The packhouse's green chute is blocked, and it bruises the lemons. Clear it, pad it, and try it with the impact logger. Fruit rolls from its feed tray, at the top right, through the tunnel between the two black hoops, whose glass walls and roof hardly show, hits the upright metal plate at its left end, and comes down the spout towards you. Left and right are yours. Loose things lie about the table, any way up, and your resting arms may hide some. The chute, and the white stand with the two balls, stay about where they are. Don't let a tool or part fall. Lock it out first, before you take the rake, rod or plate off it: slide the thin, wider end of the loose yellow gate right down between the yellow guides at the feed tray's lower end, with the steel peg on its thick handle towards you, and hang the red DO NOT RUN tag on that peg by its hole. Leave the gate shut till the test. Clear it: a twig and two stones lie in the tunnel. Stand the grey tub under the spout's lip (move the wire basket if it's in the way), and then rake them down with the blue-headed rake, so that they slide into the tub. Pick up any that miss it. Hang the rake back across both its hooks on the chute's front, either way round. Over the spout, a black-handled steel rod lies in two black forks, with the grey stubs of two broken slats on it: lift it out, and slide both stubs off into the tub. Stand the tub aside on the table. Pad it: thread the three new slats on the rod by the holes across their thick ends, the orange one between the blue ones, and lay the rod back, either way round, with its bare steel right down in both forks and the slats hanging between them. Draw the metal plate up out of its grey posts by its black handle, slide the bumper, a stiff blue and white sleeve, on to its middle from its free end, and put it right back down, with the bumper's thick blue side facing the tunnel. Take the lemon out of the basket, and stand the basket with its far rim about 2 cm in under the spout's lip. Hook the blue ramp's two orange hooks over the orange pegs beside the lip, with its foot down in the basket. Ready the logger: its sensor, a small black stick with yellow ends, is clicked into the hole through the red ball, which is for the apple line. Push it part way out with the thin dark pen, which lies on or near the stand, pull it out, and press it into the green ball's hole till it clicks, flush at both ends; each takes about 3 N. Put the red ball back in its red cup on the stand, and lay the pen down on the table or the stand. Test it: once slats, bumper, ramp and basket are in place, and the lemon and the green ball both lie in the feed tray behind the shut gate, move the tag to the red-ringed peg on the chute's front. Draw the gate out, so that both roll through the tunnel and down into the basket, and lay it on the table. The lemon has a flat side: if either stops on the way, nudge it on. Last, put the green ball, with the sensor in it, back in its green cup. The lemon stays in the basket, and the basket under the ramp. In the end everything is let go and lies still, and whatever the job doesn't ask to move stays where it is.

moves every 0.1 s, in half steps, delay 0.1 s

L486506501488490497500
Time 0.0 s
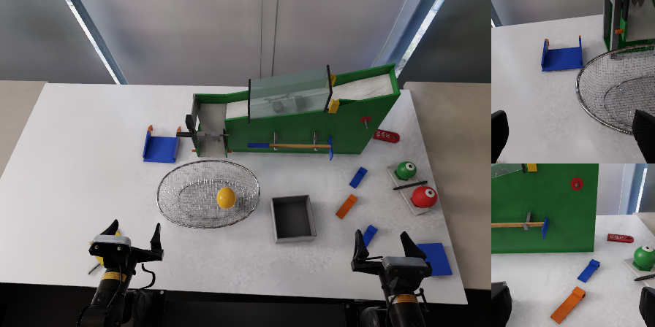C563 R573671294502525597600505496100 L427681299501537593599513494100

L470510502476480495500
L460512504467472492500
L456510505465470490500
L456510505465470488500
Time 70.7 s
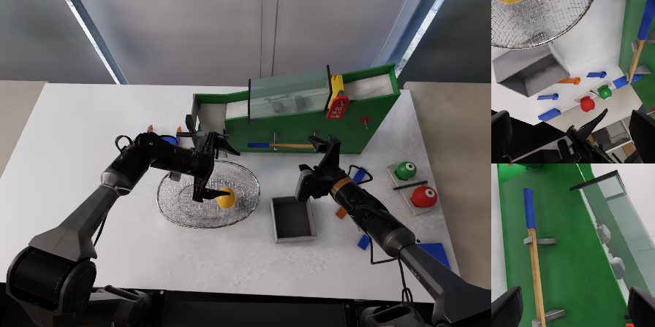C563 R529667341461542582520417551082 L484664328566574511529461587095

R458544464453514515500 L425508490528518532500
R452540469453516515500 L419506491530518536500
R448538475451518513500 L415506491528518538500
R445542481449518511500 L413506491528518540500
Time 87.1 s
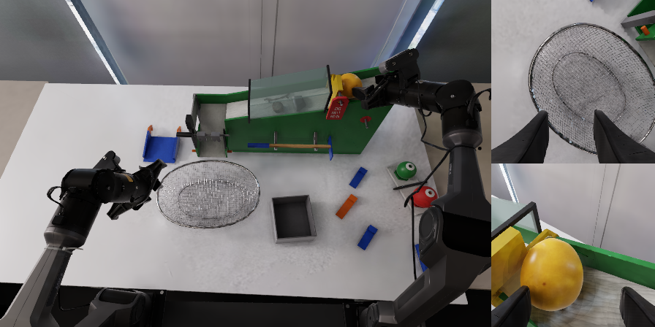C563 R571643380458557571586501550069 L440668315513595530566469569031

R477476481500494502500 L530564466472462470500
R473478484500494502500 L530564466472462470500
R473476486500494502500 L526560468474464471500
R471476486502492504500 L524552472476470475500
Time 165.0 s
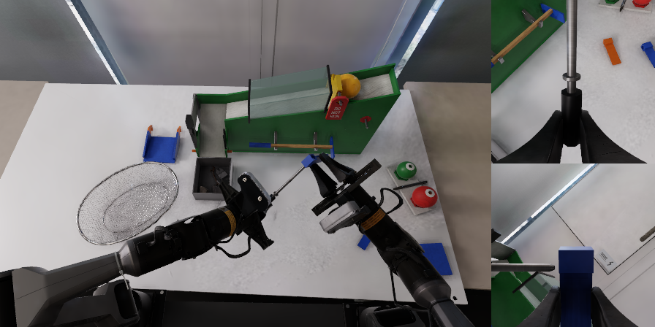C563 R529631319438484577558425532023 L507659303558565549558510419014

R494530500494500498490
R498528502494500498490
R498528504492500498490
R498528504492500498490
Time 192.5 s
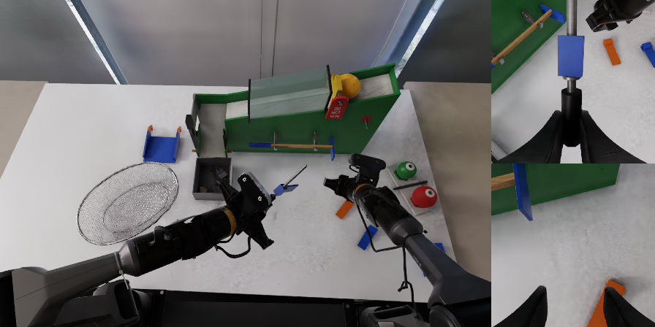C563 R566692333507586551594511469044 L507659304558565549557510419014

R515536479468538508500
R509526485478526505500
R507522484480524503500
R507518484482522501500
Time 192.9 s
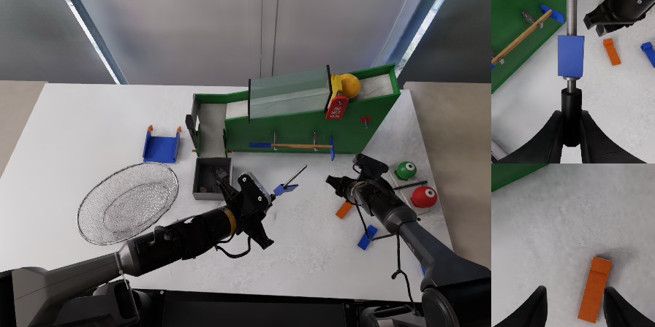C563 R569697329512592536586508450044 L507659304558565549557510419014

R507518484480524501500
R505514490486516501500
R504514492486514501500
R503514490488516501500
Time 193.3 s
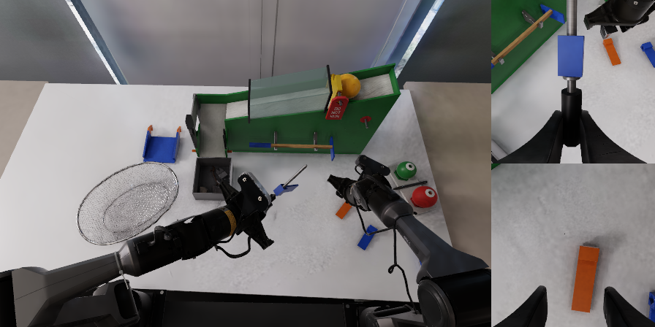C563 R570698327515595529581505442044 L507659304558565549557510419014

R505514488486518503500
R505514486484520501500
R503512490486514501500
R504508494490510501500
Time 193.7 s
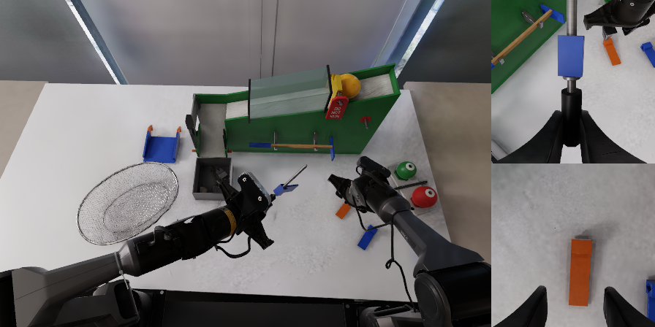C563 R571700325516596522575502434044 L507659304558565549557510419014

R502506498494504500500
R500504500
R502504502
R502504502
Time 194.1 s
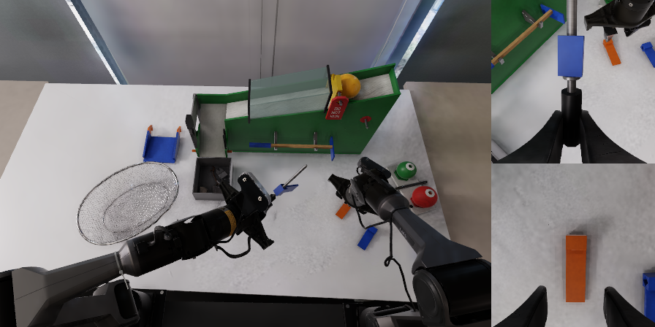C563 R571701325516597520574501433044 L507659304558565549557510419014

hold
hold
hold
hold
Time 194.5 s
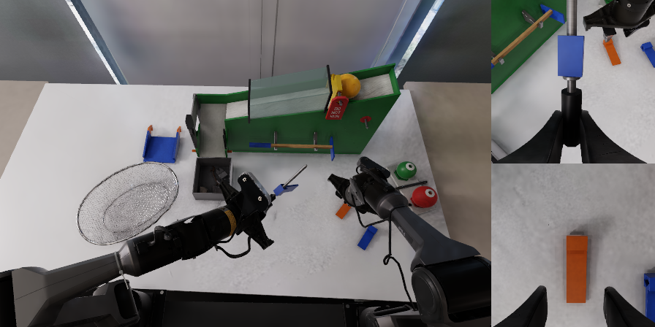C563 R571701325516597519574501433044 L507659304558565549557510419014

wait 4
R504528506
R511552511
R511554511
R511552511
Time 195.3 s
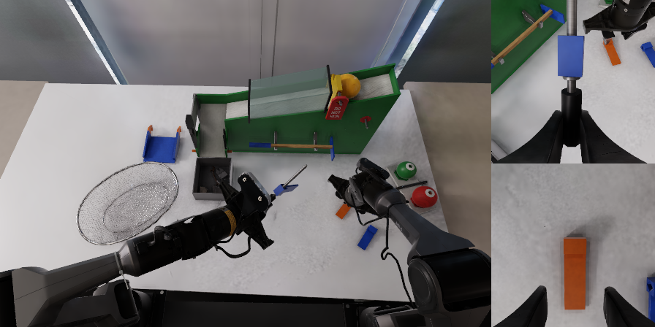C563 R572707326516597517573500432044 L507659304558565549557510419014

R511546509
R508542508
R508536506
R506526504
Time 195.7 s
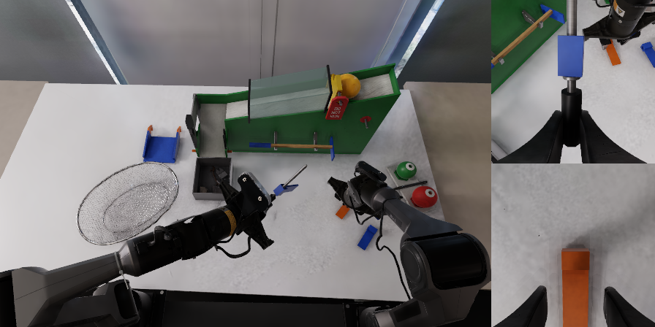C563 R573713327516597517573500432044 L507659304558565549557510419014

R504522502
R504520502
R504522502
R504522500
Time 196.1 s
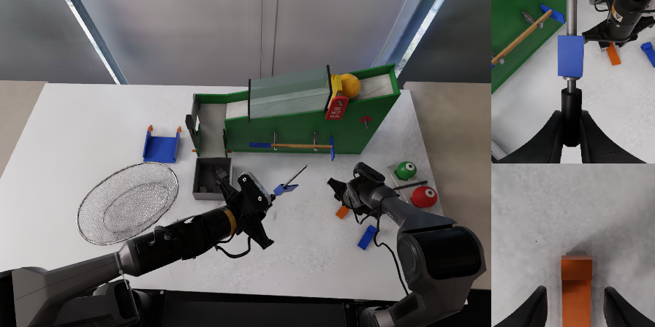C563 R574716328516597518573500432044 L507659304558565549557510419014

R504522500
R504518500
R502512498
R502506496
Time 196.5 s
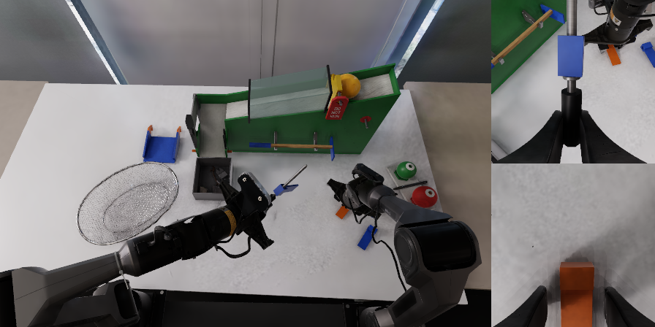C563 R574718329516597518573500432044 L507659304558565549557510419014

R500504496
R500504496
R500504496502496498469
R500504498502498500469
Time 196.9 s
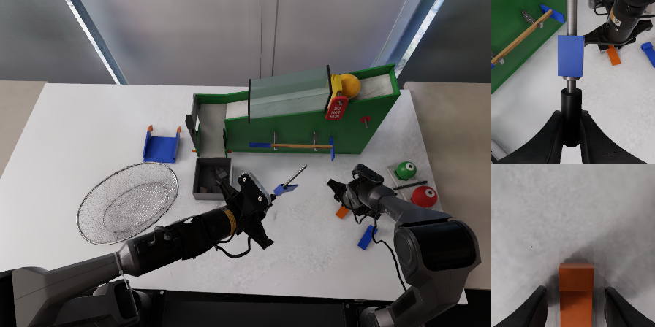C563 R575719328517597518573500432031 L507659304558565549557510419014

R500502498502498500483
R498500498500498500491
R498500498500498500491
R498502498500498500491
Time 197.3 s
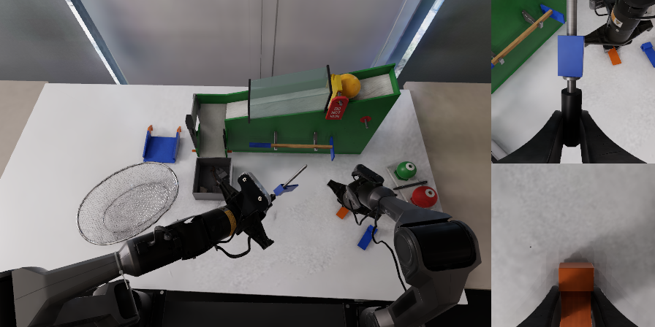C563 R575719328517597519574500433023 L507659304558565549557510419014

hold
hold
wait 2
R500470498 L512514491489498489490
R500440498 L521528485481496477490
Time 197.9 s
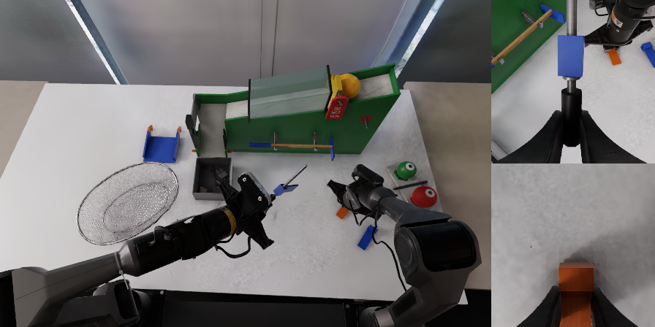C563 R575719328516597519574501433023 L507659303559564549557510418014

R500446500 L519524487483498479490
R486434503502502506490 L518520493483494477490
R472424508505504512490 L518518497482492475490
R467416512507502516490 L518516497484492475490
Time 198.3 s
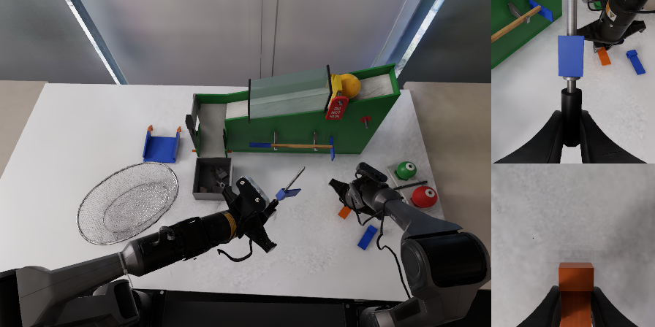C563 R573709327514597519573503432023 L510664301566561544560491420014

R457414511505504522490 L518516497484492475490
R448416509506504526490 L516514499485490477490
R440412508508504530490 L516514501484490475490
R454432507507504522490 L512510501489492483490
